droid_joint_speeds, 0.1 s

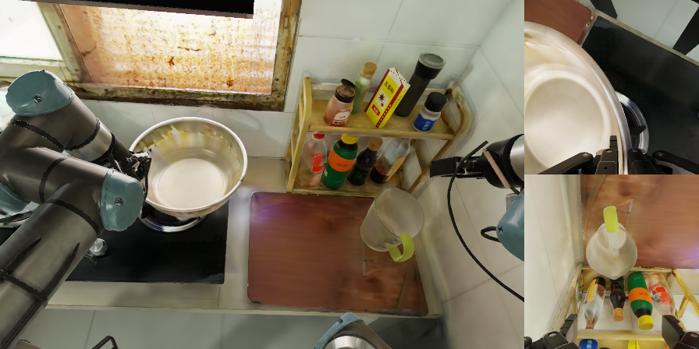R joints 46 -126 110 -96 -70 -42, 381 -361 426, 48 2 -88, -3 100 0, 87. L joints 73 -109 117 -109 -100 -51, 405 272 277, 12 -21 -97, -53 81 -24, 8. Camera 12 36 919, 57 -5 -82, 2 -100 7

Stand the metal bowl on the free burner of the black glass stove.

[0.00, 0.00, 0.00, 0.00, 0.00, 0.00, 0.00, 0.06, 0.01, -0.01, 0.00, -0.03, 0.05, 1.00]
